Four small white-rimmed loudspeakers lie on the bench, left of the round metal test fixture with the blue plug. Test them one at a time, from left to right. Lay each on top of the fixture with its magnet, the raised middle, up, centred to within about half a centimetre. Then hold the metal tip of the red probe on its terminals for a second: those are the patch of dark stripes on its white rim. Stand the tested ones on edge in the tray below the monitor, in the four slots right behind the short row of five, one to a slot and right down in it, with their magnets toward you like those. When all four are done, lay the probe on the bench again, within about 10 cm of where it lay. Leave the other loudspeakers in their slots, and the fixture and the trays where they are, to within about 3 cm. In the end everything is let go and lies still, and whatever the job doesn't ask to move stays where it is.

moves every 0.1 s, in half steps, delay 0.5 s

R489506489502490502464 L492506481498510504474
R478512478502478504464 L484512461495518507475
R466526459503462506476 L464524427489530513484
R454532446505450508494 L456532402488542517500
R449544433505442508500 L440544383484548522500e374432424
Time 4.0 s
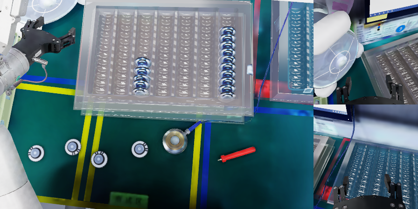C576 R586685315485558580598502518071e568676194 L430685334530559575593499463071e425677215

R442548427505436508500e575462462 L437548376482552524500e374414426
R442550425505436508500e582458478 L433554370481554528500
R444554423503434506500 L439552370480554524500
R440550428505434508500 L441550375482552522500e411386453
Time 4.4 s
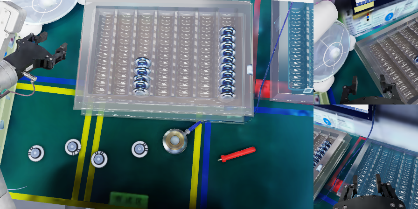C576 R576688308460553575589505545036e573674189 L425689321542565563582503442046e413672208

R439546432507434509500e616422538 L439554375482552522500e422382466
R447552429505434506500e617412567 L449550393482544520500
R455554430504434502500 L459544414485534516500
R463542448506446501500 L474530442491524511500
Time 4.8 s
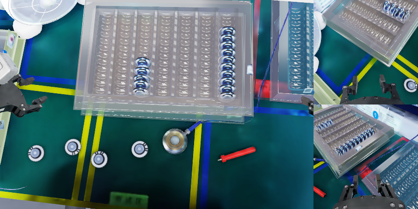C576 R564695295428545553562506578036e585667185 L415697298550577540555507417046e394658196

R472532465508456503500 L482522460493514507500e478452500
R480522478506468501500e520460582 L490510481496508502500e476452504
R491516491504478498500 L493506491
R498504502504490500500 L498502498
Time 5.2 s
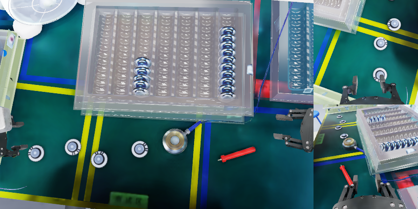C576 R547706277407535508510505599036e604654197 L404707274547587511519502402046e381638190

R499498506 Le496488500
R500498504 Le496488500
hold
hold
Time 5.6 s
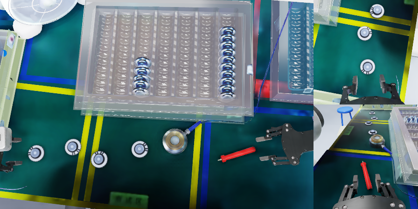C576 R542712270406533487487502599036e610646211 L401710269546589505513499401046e377632190

hold
hold
R484510498 L512514501
R469522495 L526528503
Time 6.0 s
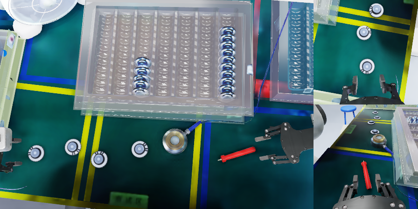C576 R542712270407533485485501599036e610646214 L401710268545589505512499401046e377630190

R461528492 L532536501e484476522
R461532492e492506519 L530536501e481468528
R471532493e494502523 L521536492
R484526498 L516532494
R490518501 L510524499
R492514499 L506516499
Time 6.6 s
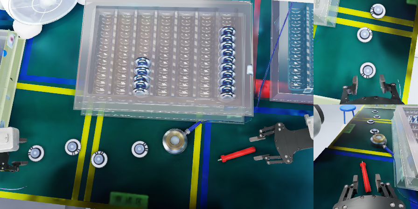C576 R538715270407533486485500599036e609647215 L404714270546589506513500401046e376630192

R496508500500500500464 L502508500500500500460e493488509
R498504498500500500464e503494508 L500504500500500502460e495486507
R500502498500500500478e503492508 L500502496500500502468
R504502500500500498487 L500502496500500500479
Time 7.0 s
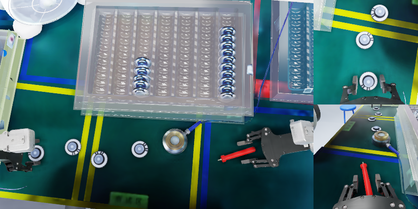C576 R532721269407533485485500599036e607648218 L409721269546589505512499401046e373626196

R504502502500500498487 L500502498500500500479
R504502500500500498487 L500502498500500500479
hold
hold
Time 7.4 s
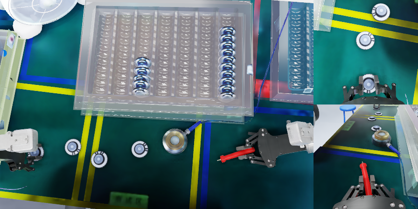C576 R531722269407533485485500599014e607649219 L409722270545589506512500401022e373626198

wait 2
R500482502 L516484498
R500464504500500496490 L530466501
R496440517508492481490 L569452507
R493426529513486467490 L600448510
R490428541520484456490 L628452511
R489442545523480447490 L642462512
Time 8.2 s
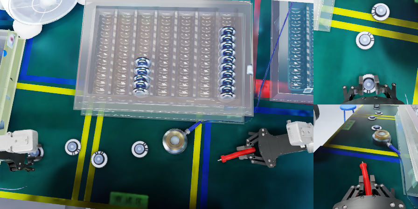C576 R532722269407534485485501599014e608647219 L409721269545589506513500401022e373625197

R486444540521480450490e505456548 L648470509
R485446532519480452490e496460557 L646476509
R488454525516482458490 L642482514
R484460522515484468490 L653482519e563638570
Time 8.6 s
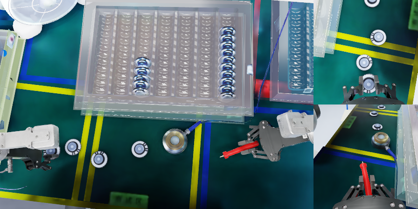C576 R532711273420557481477501597014e613638220 L428712271544589506514500401022e373626200

R487474511510488479490 L645478518503504494490
R486480505507490487490e493472533 L618482514501502494490
R490488501503494494490e498468524 L577490510
R494490505 L553494507
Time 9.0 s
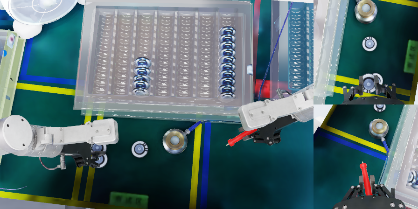C576 R532704279446582481467500594014e613631227 L453709271543590505514499401022e373630214

R496494502 L524498504
R494498499 L508496501
R494498497
R494498497
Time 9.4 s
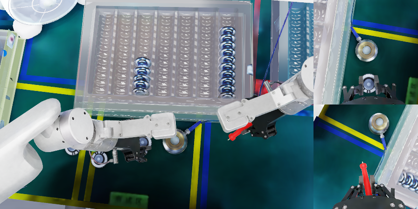C576 R531700281461590483461501592014e612627234 L478707274544589505513499401022e384651226

R496498498
hold
hold
hold
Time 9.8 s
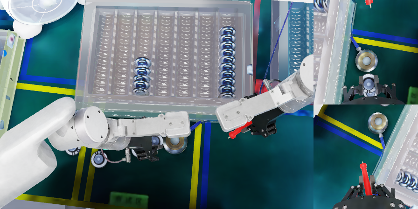C576 R531700281462591483460500592014e612625236 L483707274545589505513500401022e388654229

hold
hold
hold
L518504502
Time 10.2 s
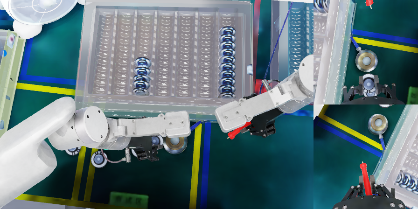C576 R531699281461591483460500592014e612625236 L483707274545589505513500401022e389655230

L535506505
L549512505
L549518507
L539524504
L526526501
L514522501
L506518499
L502512500
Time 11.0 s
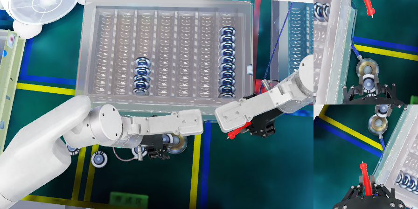C576 R531699281461591483460500592014e612625236 L491709276545589505513499401022e394659233

L502506498
hold
hold
L502502498500502500523
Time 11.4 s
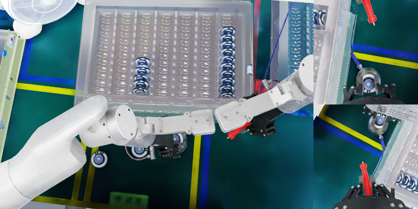C576 R531699281461591483460500592014e612625236 L494713276545589506513500401022e398662234

L502502498500500500523
L500500500500500500518
hold
hold
hold
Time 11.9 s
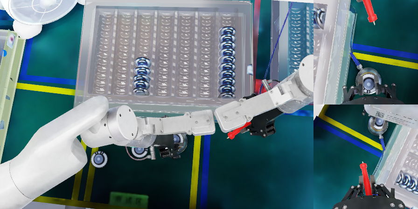C576 R531699281461591483460500592014e612625236 L494714276545589505513499401025e398662234

hold
L488490497501498492516
L475480494505498485516
L457484488507494473510
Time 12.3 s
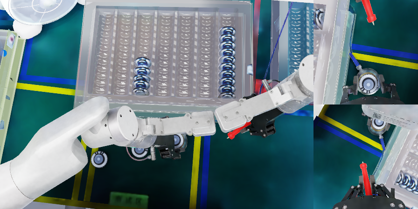C576 R531699281461591483460500592014e612625236 L494714276545589505513499401043e397662233

Re503478508 L448488483508490459500
R482500498501500494490e492476523 L433500477507486451500
R468500503507500487490 L427504473509486447500
R425500496510498481490 L425512473507486449500
R402502490512498475490 L429514475507488449500e504476423
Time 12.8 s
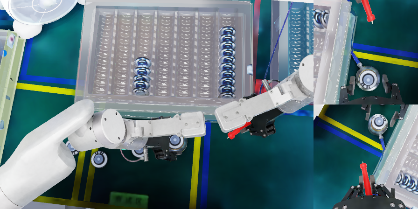C576 R531699281461591483460500592014e611624237 L491710276557582509514502401058e391657222

R380500486513494473490 L442516482506490459500e521504446
R376502488515496468490e365472620 L457514488505488465500
R390500487511494473490e362458602 L471506493504492476500
R415498497514492475490 L479508494501496486500
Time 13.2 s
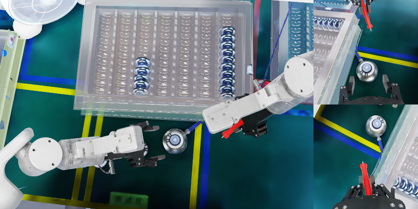C576 R524700282470595487462500593014e605623245 L480707272584550521522503403058e383648200

R444502500510496481490 L492504497499498492500
R461504496505496487490 L498504500
R488504501503500494490e467474513
R502504502e489478507
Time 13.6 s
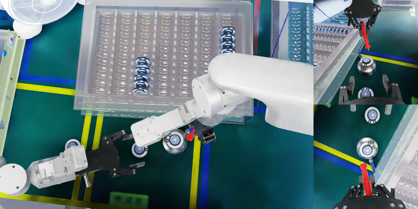C576 R501700279490599495461500592014e585621263 L470709269593526528529501404058e385647192

R511502507
R508504501
R508504501
R508504501
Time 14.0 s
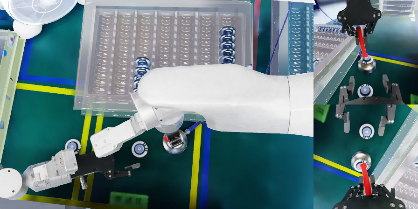C576 R491700278498600499460500592014e570617271 L469709269593523528529500404058e386648191

R504502502
hold
hold
hold
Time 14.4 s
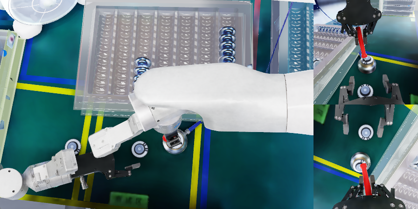C576 R491699279498600500460499592014e569616271 L469709269593523528529499404058e386648191

R507506507
R512510515
R509512511
R502512504e494486503
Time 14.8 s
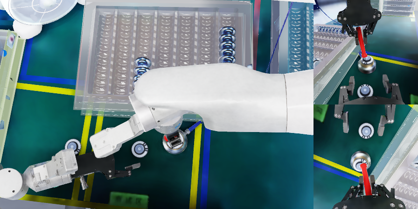C576 R492700279499600500460499592014e569615271 L469709269593522528529499404058e386648191

R500514498e492486505
R501508506
R500508502
R500510500
R500508498
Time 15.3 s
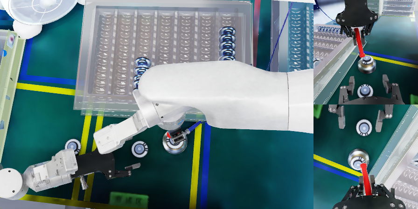C576 R493702280499600499461500592014e570615271 L469709269593522528529499404058e386648191

R500504498
R500504498
R500504498
R500504498
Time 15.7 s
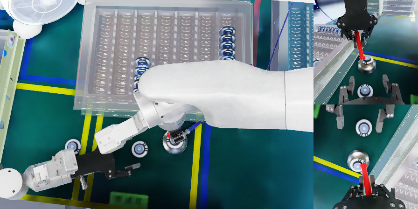C576 R493703281499600501460499592014e569614272 L469709269593522528529499404058e386648191

R500504498
R500504498
R500504498
R500504498
R500504498
R500504498
R500504498
R500504498
R500504498
R500504498
R500504498
R500504498
R500504498
R500504498
R500504498
R500504498
R500504498
R500504498
R500494498
R500486498
R518472498496498504490 L521504506
R536464502495500511490 L541508512
R575472506492502523490 L560510518
R603484504487502531490 L571512523
R619498504485506532490e645498401 L566510521
R617504504485506530490e620500395 L556510520
